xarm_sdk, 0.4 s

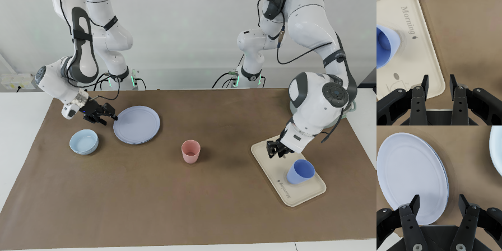R 417 -367 65, -4 47 -88, 6 -88 -47, 66. L 661 330 161, -1 -9 -100, 6 -99 9, 36. Camera 1024 -25 892, -57 3 -82, 3 100 1
right.set_servo_cartesian([417.3, -366.6, 65.4, -152.1, 0.3, 3.8])
right.set_gripper_position(641)
left.set_servo_cartesian([661.0, 330.0, 160.9, 174.9, 1.0, 3.6])
left.set_gripper_position(347)

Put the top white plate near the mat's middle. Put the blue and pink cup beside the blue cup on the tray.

right.set_servo_cartesian([417.3, -366.6, 65.4, -152.1, 0.2, 3.9])
right.set_gripper_position(644)
left.set_servo_cartesian([640.4, 259.7, 157.5, 175.1, 0.1, 4.2])
left.set_gripper_position(351)
